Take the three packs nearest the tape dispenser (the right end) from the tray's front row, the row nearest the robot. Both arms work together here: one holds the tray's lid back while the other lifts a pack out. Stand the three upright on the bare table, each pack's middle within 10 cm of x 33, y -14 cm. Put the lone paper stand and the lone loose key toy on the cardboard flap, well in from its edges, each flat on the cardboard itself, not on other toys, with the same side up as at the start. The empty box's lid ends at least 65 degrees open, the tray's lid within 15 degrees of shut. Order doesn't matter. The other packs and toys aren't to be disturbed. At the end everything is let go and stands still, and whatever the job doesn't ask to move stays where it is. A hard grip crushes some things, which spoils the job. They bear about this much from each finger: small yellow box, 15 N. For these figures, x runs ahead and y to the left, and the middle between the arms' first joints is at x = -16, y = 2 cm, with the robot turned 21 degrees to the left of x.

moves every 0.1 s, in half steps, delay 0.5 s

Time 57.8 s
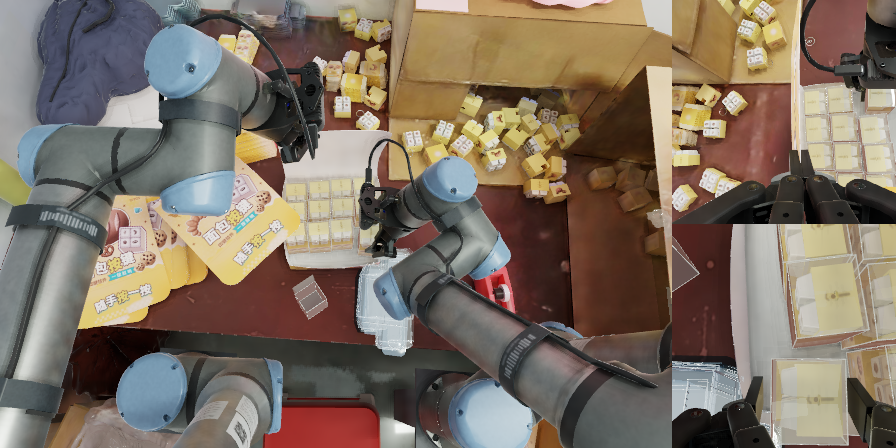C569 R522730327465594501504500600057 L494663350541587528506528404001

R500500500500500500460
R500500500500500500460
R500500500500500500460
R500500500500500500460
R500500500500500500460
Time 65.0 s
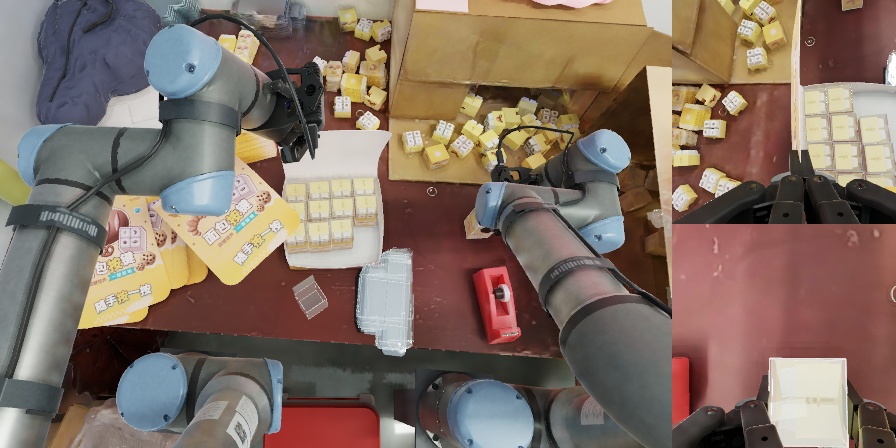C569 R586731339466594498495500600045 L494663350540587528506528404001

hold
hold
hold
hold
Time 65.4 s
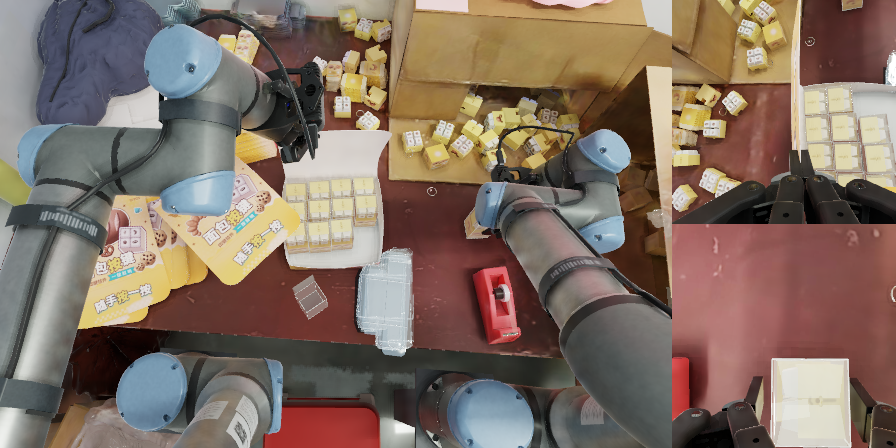C569 R586731339466594498495500600057 L494663350541587528506528404001

hold
R500468500
R500436500
R492422491512498500500
R485434482525496502500
R475446472535494502500
R475448470537494504500
R482468479525496502500
R492486491511498502500
hold
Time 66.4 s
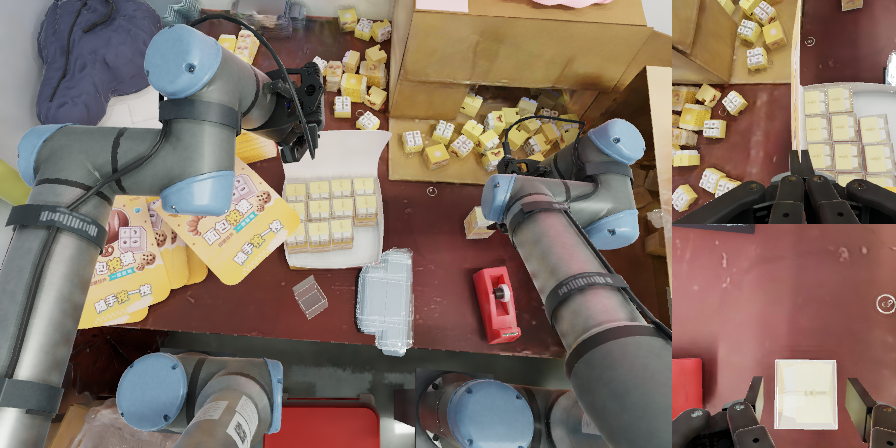C569 R586721338466594501494497600057 L494663350541587528506528404001

hold
hold
hold
R494500501
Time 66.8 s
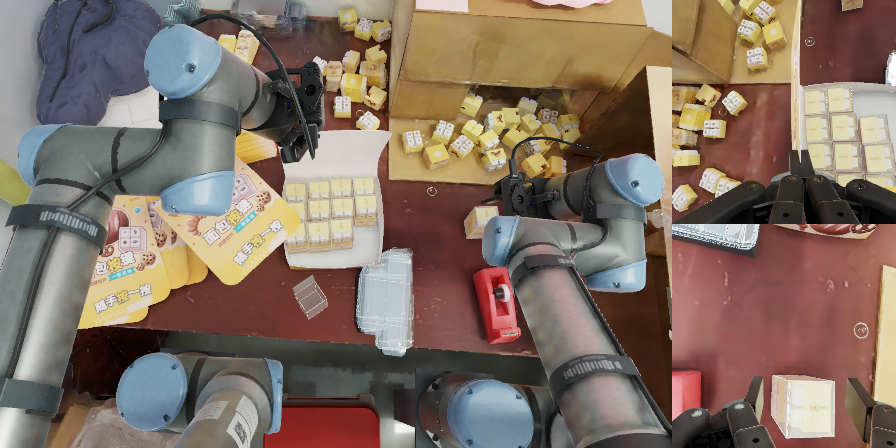C569 R582713334464592518492478597057 L494663350541587528506528404001

R473504509500500498500
R442510518499498494500
R411516523499496492500
R383520526501496492500
R360520521503498493500
R342520514505498495500
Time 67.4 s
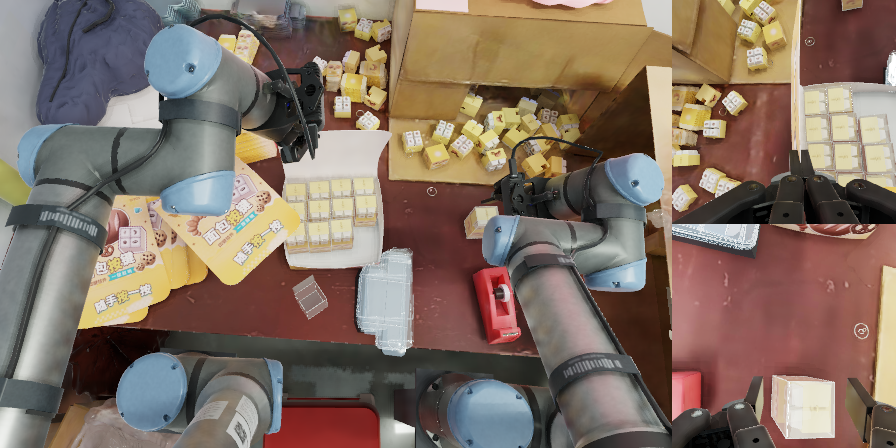C569 R581713334464592517492478597057 L494663350541587528506528404001

R332516502506500497500
R328514488508500499500
R330510476509500503500
R340508464509498507500
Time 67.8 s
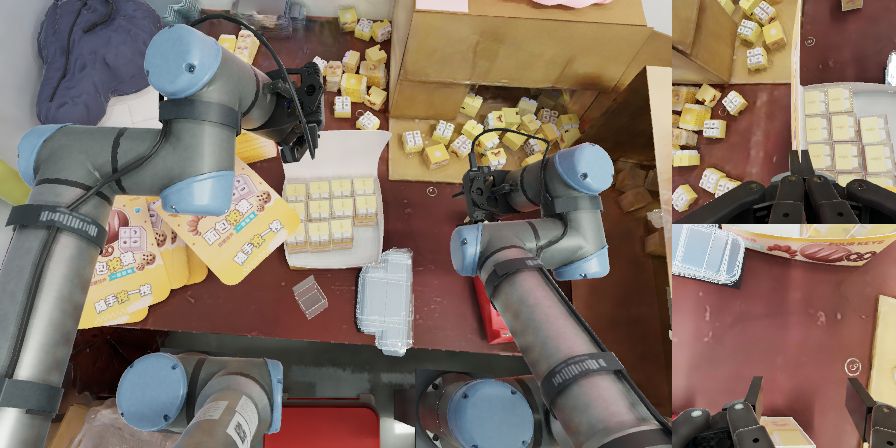C569 R568715338467593517489479597057 L494663350541587528506528404001

R357504457506500509500
R381502455505500507500
R411500462503500508500
R445500473
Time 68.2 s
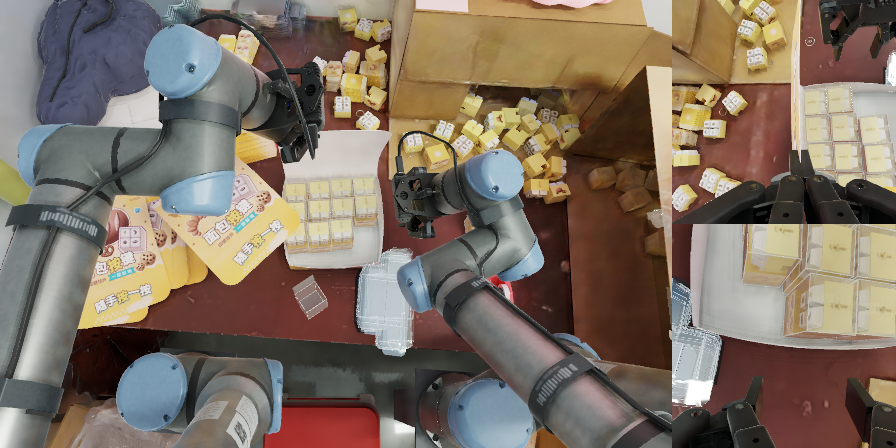C569 R534718338469593521489475596057 L494663350541587528506528404001

R478502487
R495502495
hold
hold
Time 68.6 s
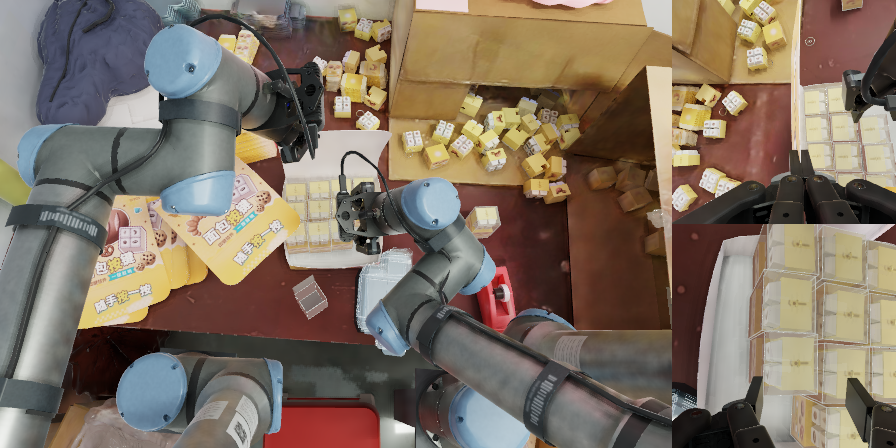C569 R509719331464590525490470595057 L494663350541587528506528404001

hold
R502510498
R500516498
R500522500
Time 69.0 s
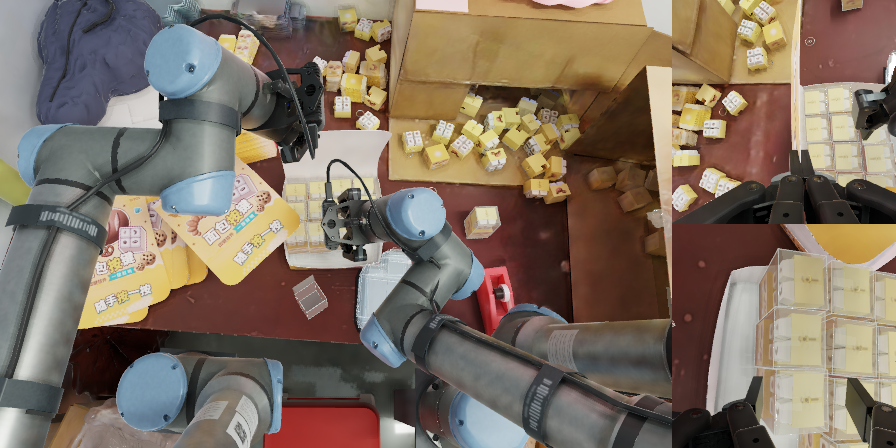C569 R504719329463589525490469595057 L494663350541587528506528404001

R498518500
R500520500
R500520500
R500522500
R500516500
R500512500
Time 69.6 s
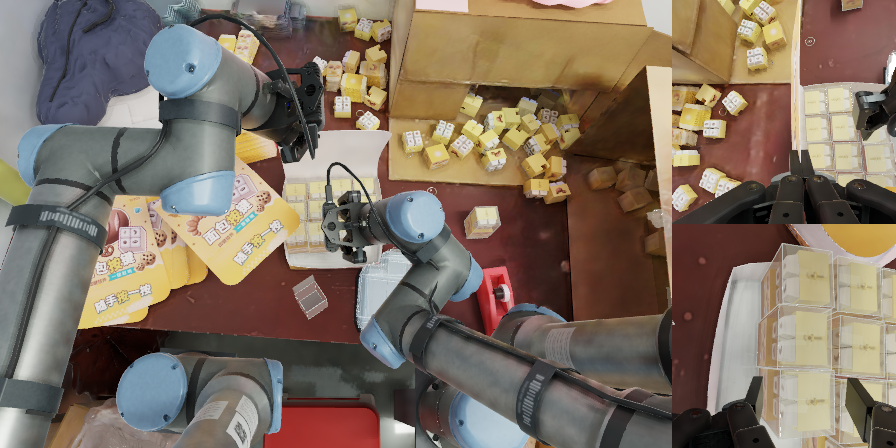C569 R504721329463589525490469595057 L494663350541587528506528404001

R502508498
R501508496
R502506489
R503504483
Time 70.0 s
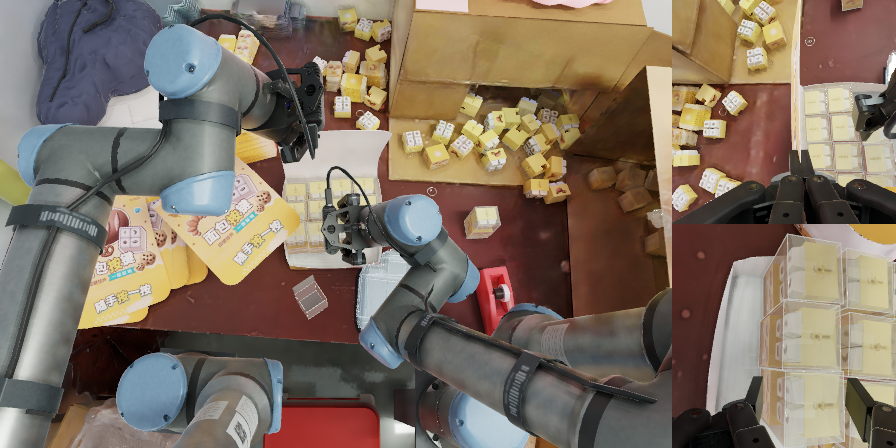C569 R504725329463589525490469595057 L494663350541587528506528404001

R504504477
R506504477
R506504477
R507502479
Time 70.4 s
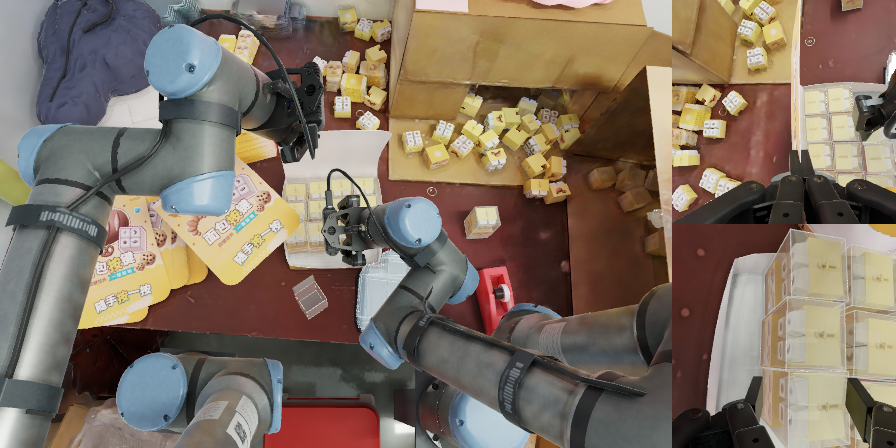C569 R504726329463589525490469595058 L494663350541587528506528404001

R506494485494498499500
R505488493488498498500
R505484505475500498500
R504486512469500497500
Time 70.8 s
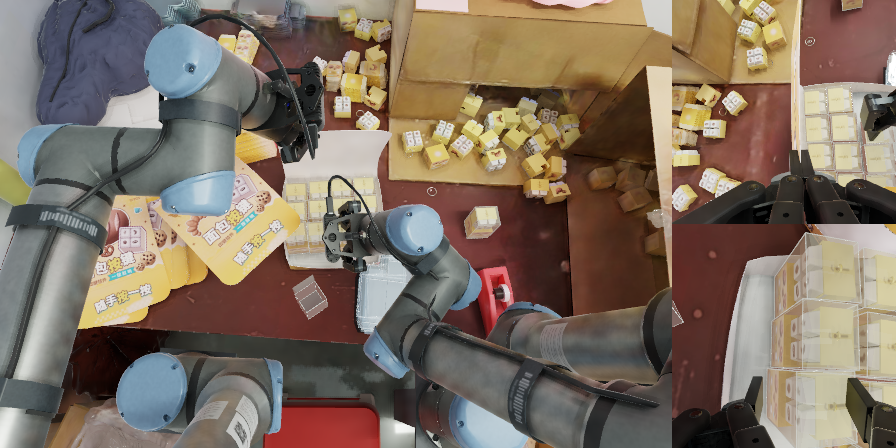C569 R505726326462589526490469594058 L494663350541587528506528404001

R502492512475500498500
R504494510477500498500
R504496510475500496500
R504494512475500496500
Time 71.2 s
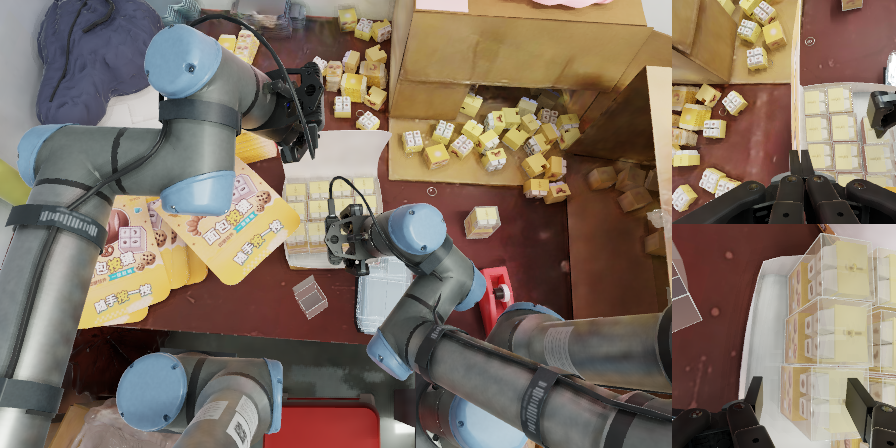C569 R506725323463591520489474596058 L494663350541587528506528404001

R501502506486500498500
R500508502
R500512500
R502512500
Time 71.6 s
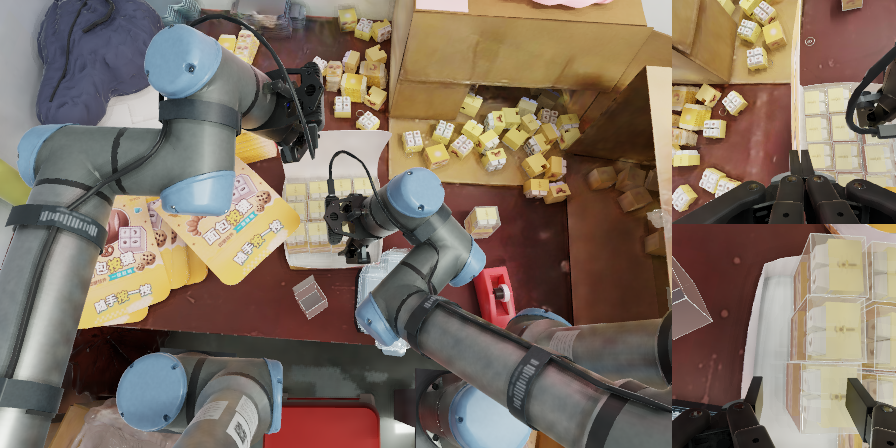C569 R507723325465593505489490599058 L494663350541587528506528404001

R502512500
R504512497
R504512497
R500500500500500500500
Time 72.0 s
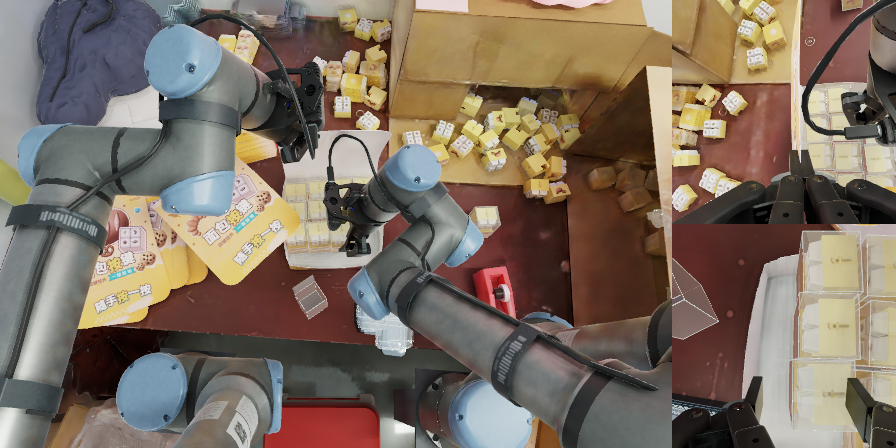C569 R507723326466594497489499599058 L494663350541587528506528404001

R500500500
hold
hold
hold
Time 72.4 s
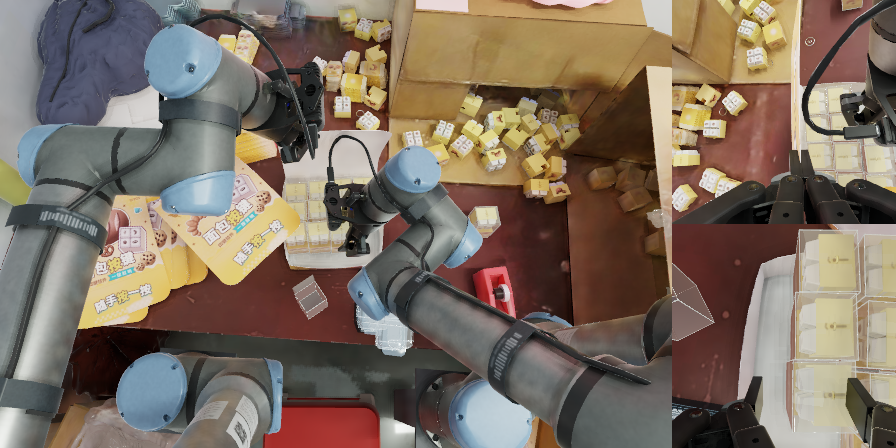C569 R506724327465594498489498599058 L494663350540587528506528404001

R500498498
R500496498
R498496500506500501500
R496498503514500502500
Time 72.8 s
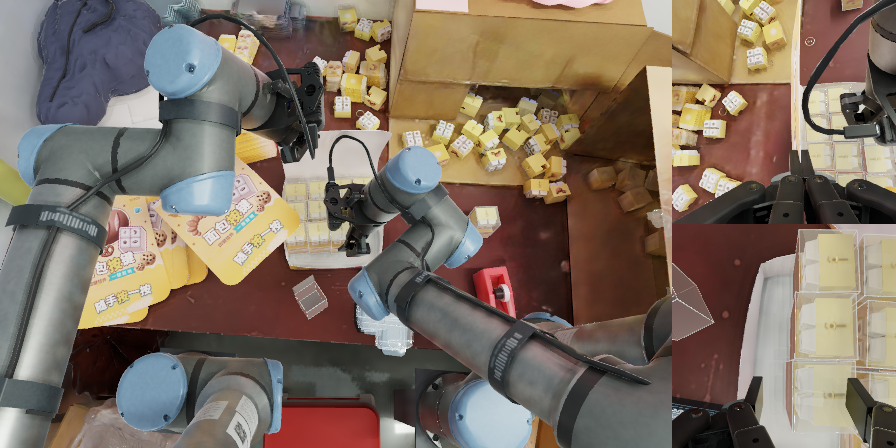C569 R506724327465594498489498599058 L494663350540587528506528404001

R496500503516500501500
R496500503516500501500
R494500503516500501500
R494502503520498501500
R496502503514498502500
R496502503514500502500
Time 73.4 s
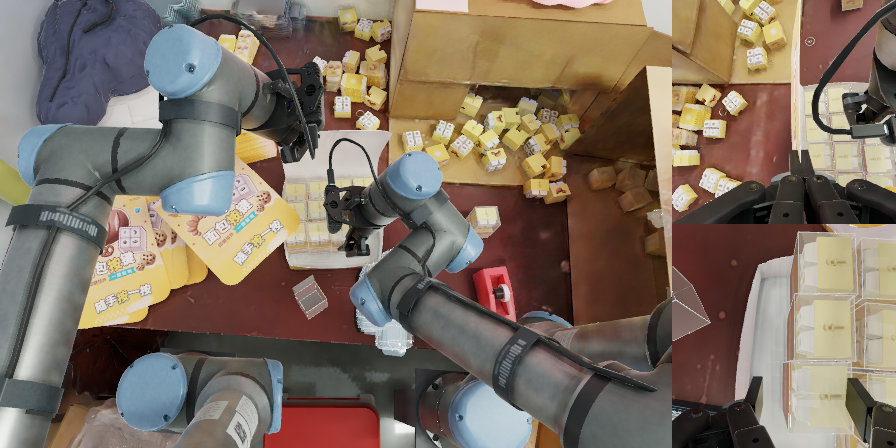C569 R506724327464593503489493599058 L494663350540587528506528404001

R494500503516500501500
R494502501520500501500
R496500503516498501500
R498500500508500501500
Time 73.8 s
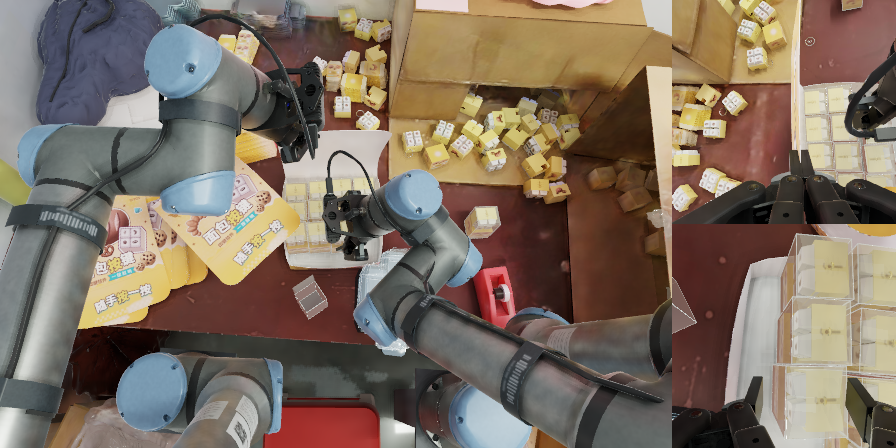C569 R505724327464592513489482598058 L494663350540587528506528404001

hold
hold
hold
hold
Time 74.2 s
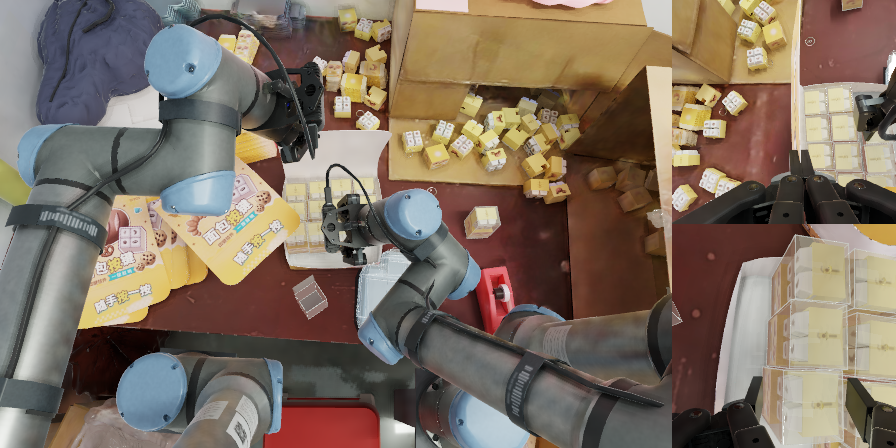C569 R505724328463591521489473596058 L494663350541587528506528404001

R500504498
R499508496
R499512496500502500500
R499512496
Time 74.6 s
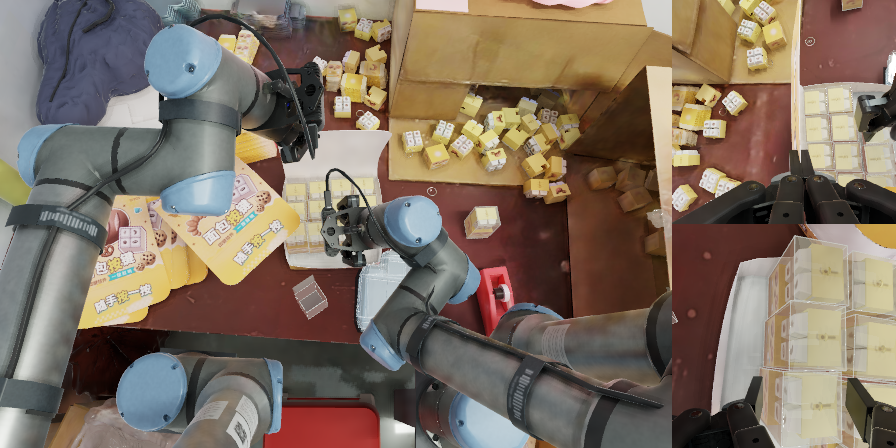C569 R504724328463590524489470595058 L494663350541587528506528404001

R500510498
R498506498
R500504498
R502504498
R502502498
R503502495
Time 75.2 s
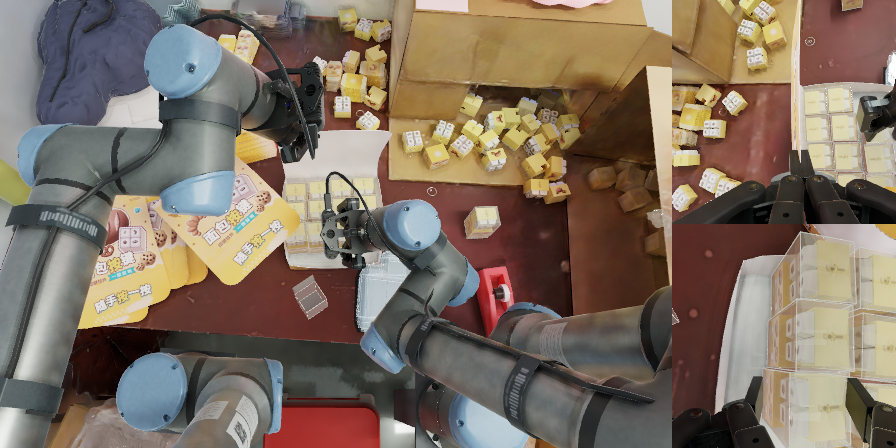C569 R504726327463590525489469595058 L494663350541587528506528404001

R503502493
R503502491
R503502491
R503502491
R503502493
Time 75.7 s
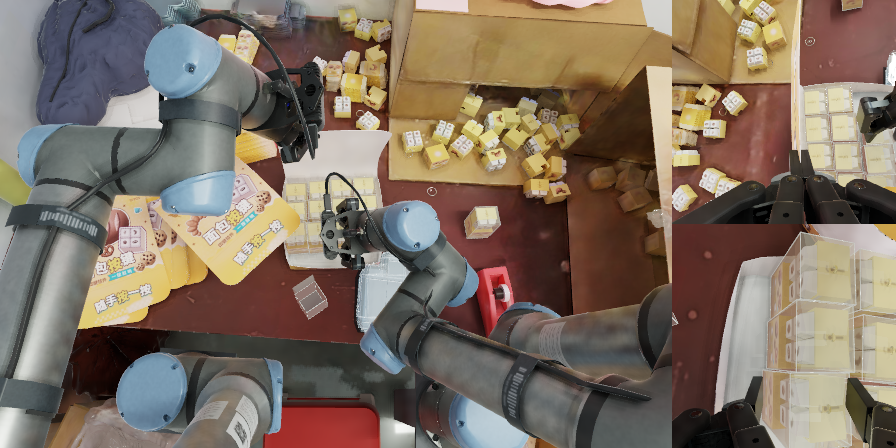C569 R504726327463589525490469595058 L494663350541587528506528404001

R501504494
R501502494
R501502494
R503502493
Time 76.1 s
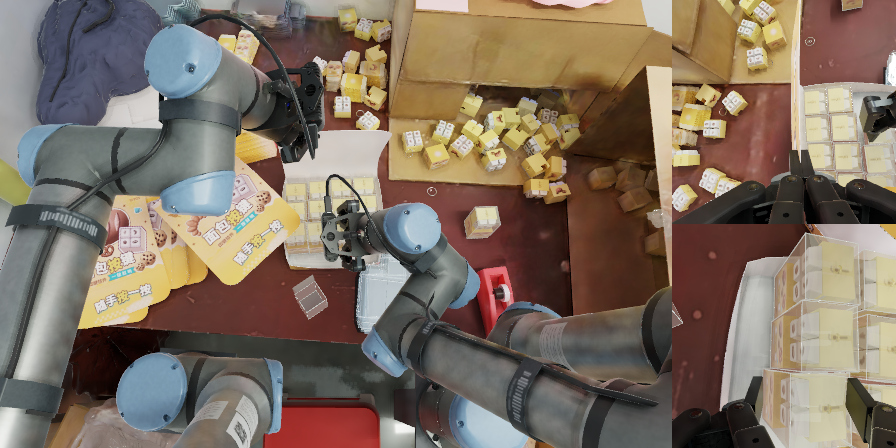C569 R504726326463589525490469595058 L494663350541587528506528404001

R503502493
R503502493
R501502494
R501502494
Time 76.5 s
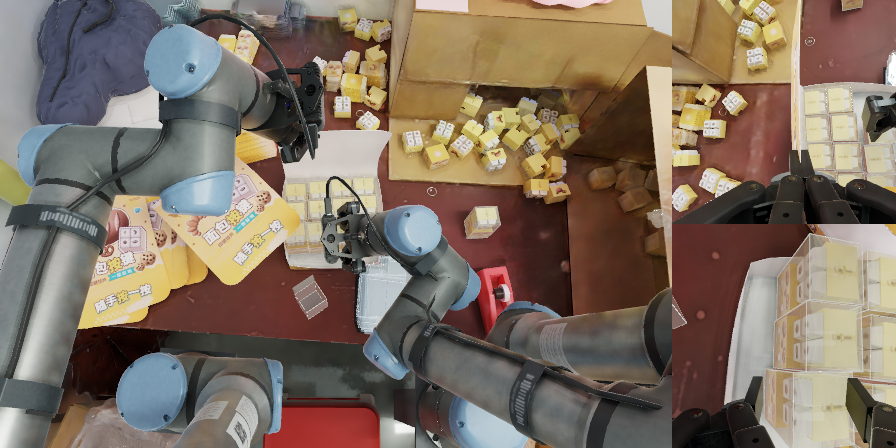C569 R504726325463589525490469595058 L494663350541587528506528404001

R501502494
R501502496
hold
hold
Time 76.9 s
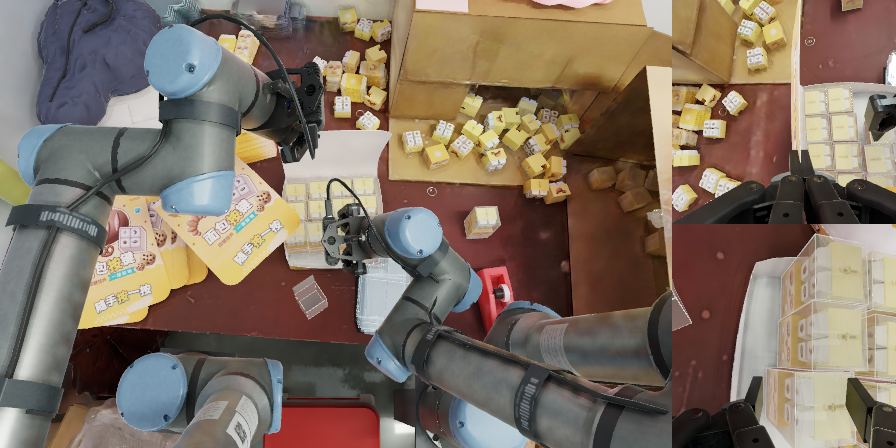C569 R505726324463590525489469595058 L494663350541587528506528404001

hold
R500500500
hold
hold
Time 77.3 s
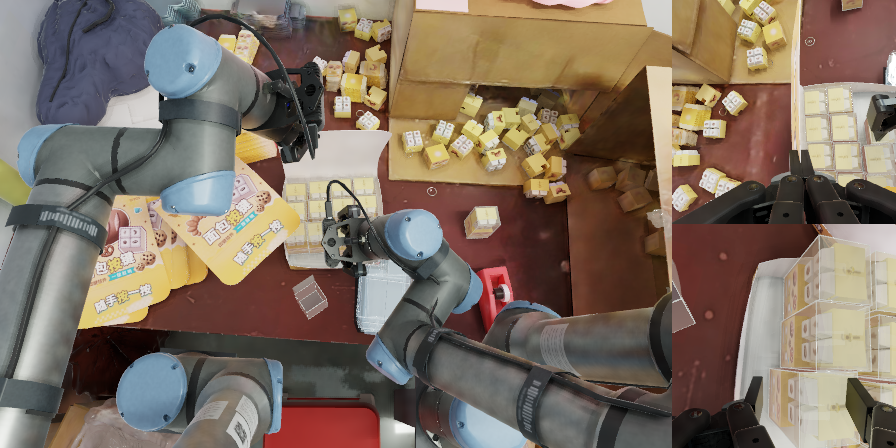C569 R505726324463590525489469595058 L494663350541587528506528404001

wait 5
R498496502
R498494502
R499490506490500500500
R502488510478502500500
R502486514467502497500
R504490513465500496500
R504494513469500497500
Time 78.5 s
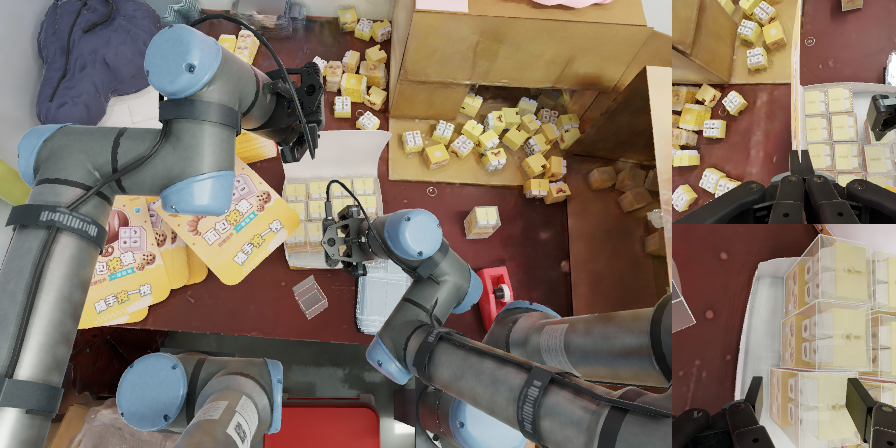C569 R505726324463590525489470595058 L494663350541587528506528404001

R504498512471500499500
R503504508484500499500
R501506506492500499500
R500510502
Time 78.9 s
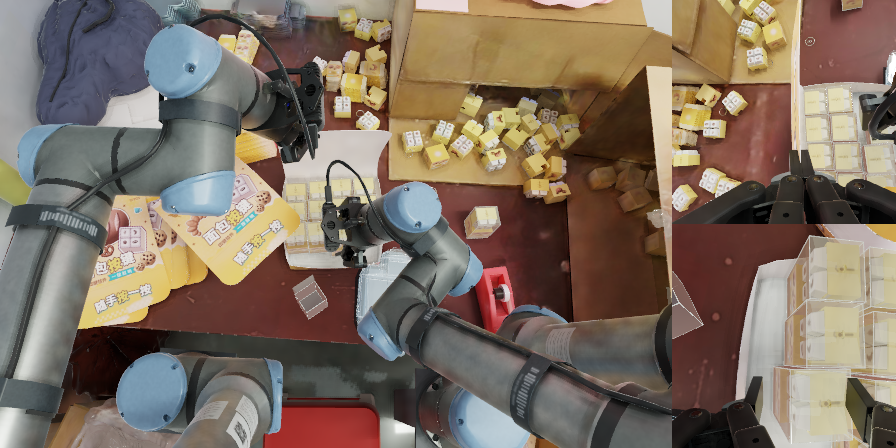C569 R505724325465593512490484598058 L494663350541587528506528404001

R500510502
R500510500
R500508500
R500508500
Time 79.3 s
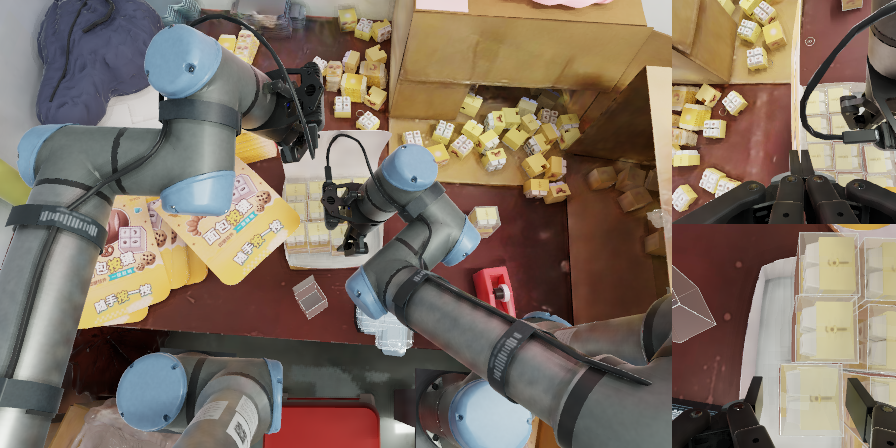C569 R506724326466594497489499599058 L494663350541587528506528404001

R500506502
R500506502
R500506500
R500506500
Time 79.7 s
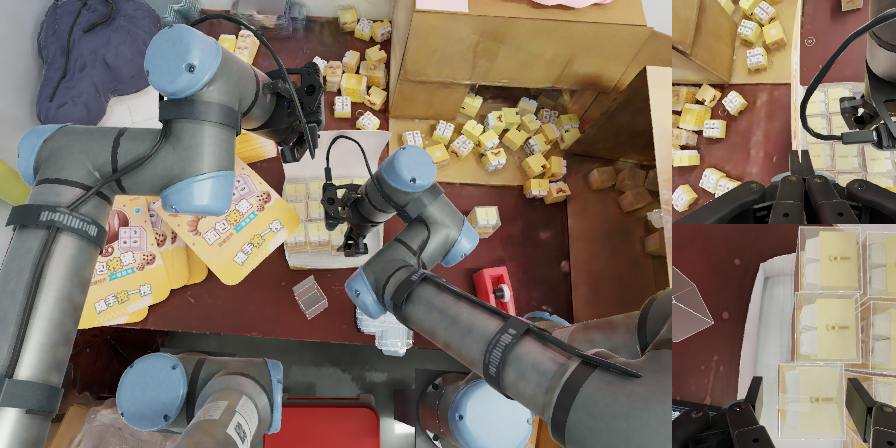C569 R506726326466594497489499599058 L494663350541587528506528404001

R500506500
R498506502
R500506502
R500506500
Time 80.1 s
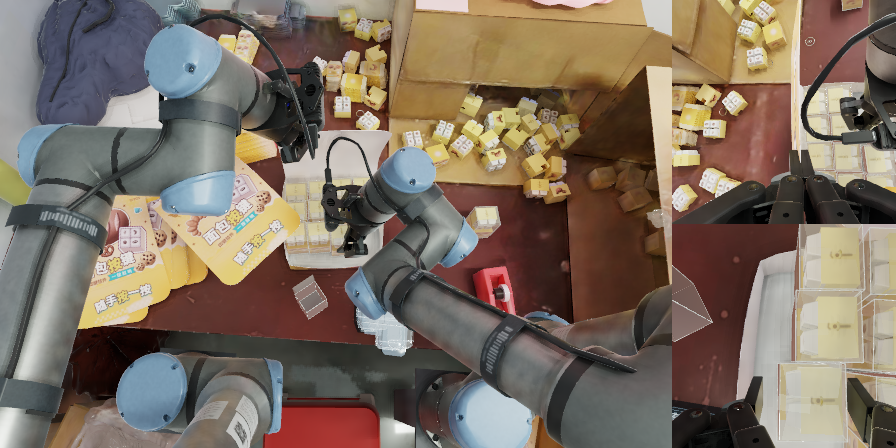C569 R506727326466594497489499599058 L494663350541587528506528404001

R500506500498500500500
R500506500
R498506502
hold
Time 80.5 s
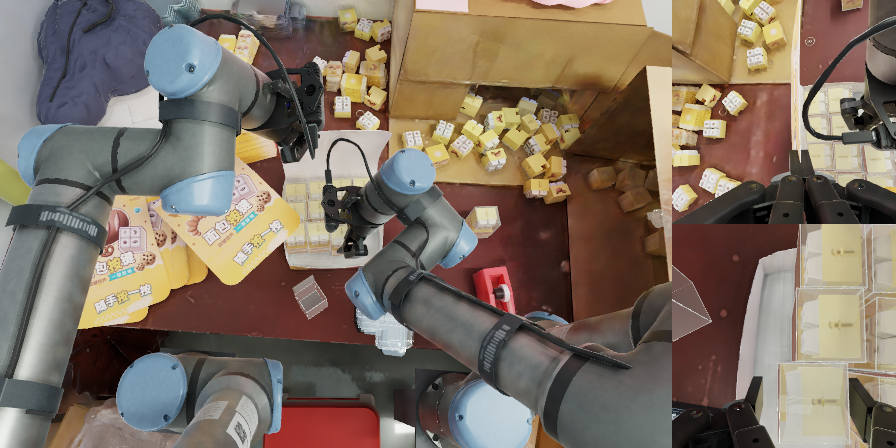C569 R506728326466594497489499599058 L494663350541587528506528404001

hold
hold
hold
R500498502500500500460
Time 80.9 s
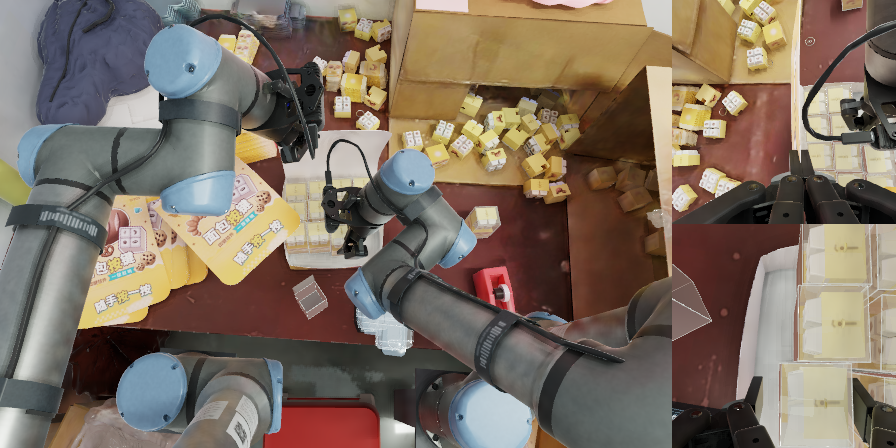C569 R506729326466594496489500599058 L494663350541587528506528404001

R500500502500500500460
R500500500500500500460
R500500500500500500460
R500500500500500500460
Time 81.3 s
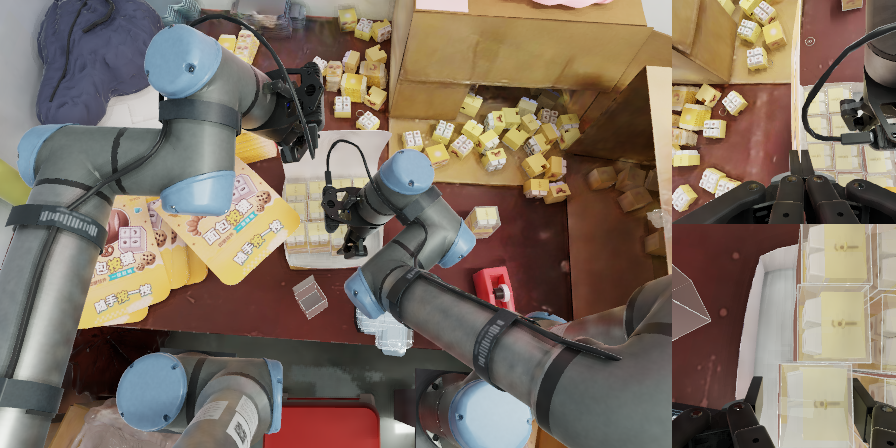C569 R506729326466594496489500599058 L494663350541587528506528404001

R500500500500500500460
hold
hold
hold
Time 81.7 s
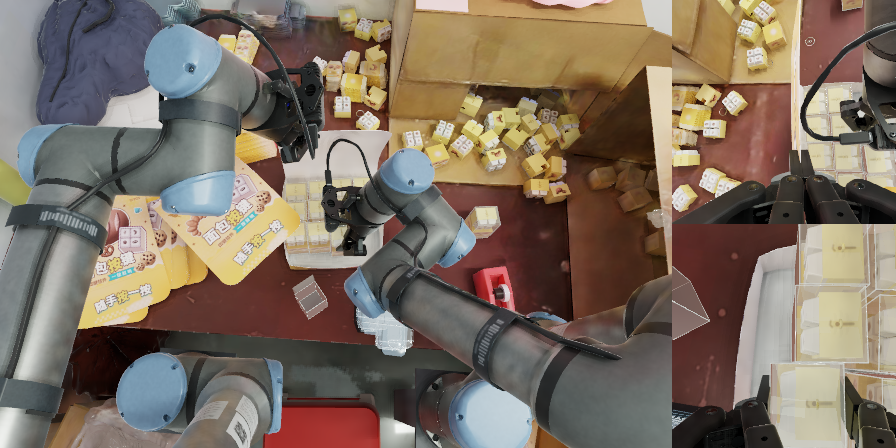C569 R506729327466594496489500599045 L494663350541587528506528404001

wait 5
R504484499
R508468499
R527448493
R545442489
R558436484
R560436484
R562436484
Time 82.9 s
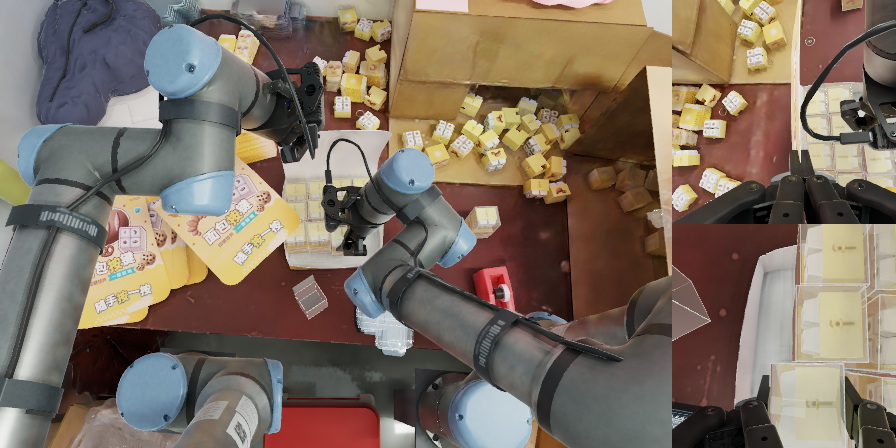C569 R506729327466594496489500599045 L494663350541587528506528404001

R564436483
R564436483
R564436483
R541458489
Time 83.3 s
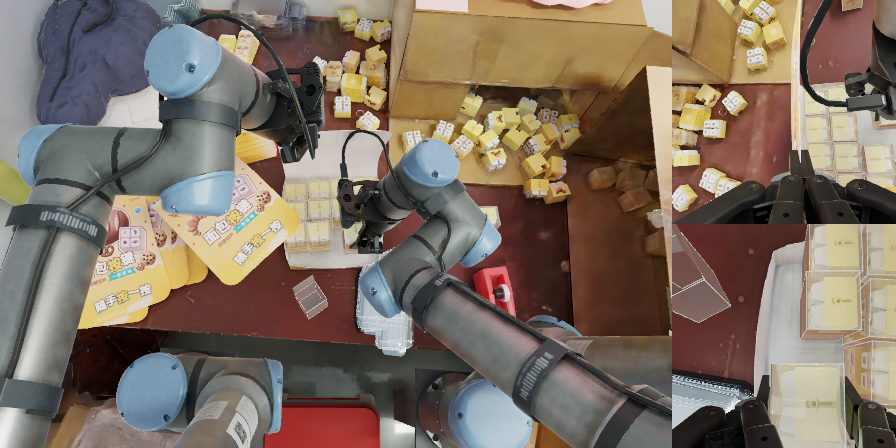C569 R513719325466594496489500599045 L494663350541587528506528404001

R517480495
hold
hold
R506504511
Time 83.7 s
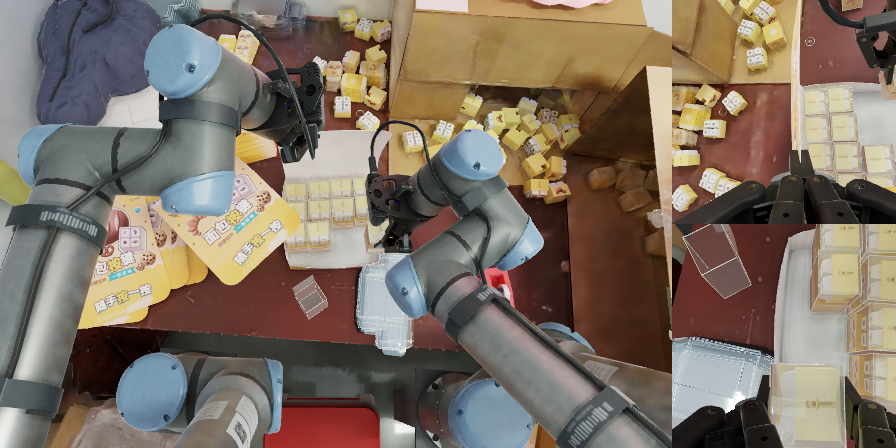C569 R526706321466594496489500599045 L494663350541587528506528404001

R527518538
R561540575500504498490
R598560601
R628578613500506498490
R647590605
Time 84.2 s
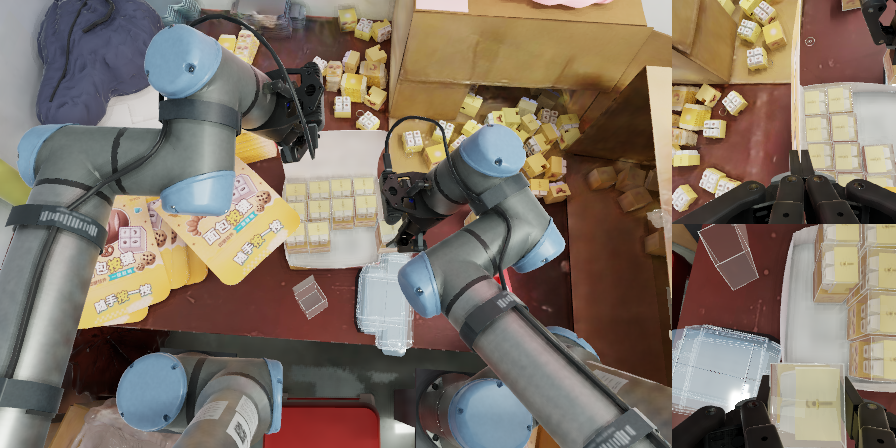C569 R529702320466594496489500599045 L494663350541587528506528404001

R650594587500506502490
R634582561
R591556536
R543526515
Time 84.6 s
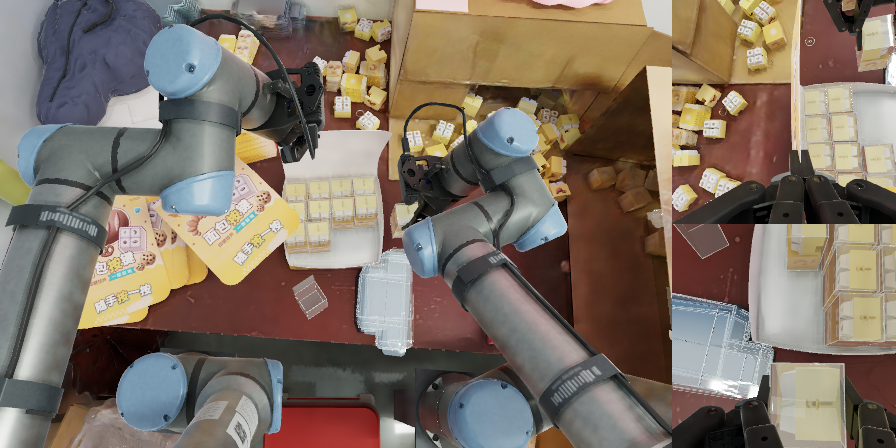C569 R541710334467594497491500600045 L494663350541587528506528404001

R511508504
hold
hold
hold
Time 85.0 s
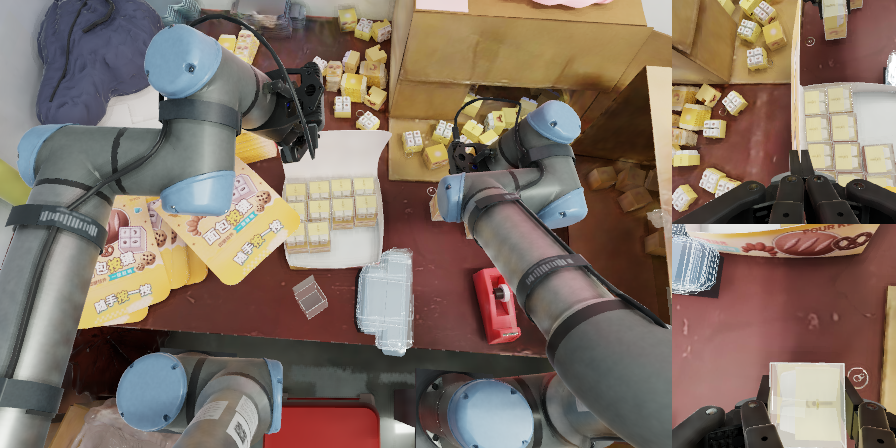C569 R566726348466594498494500600045 L494663350541587528506528404001

hold
R500502500
R500504500
R500506500
R500506498
R500506498
R502508498
R500508498
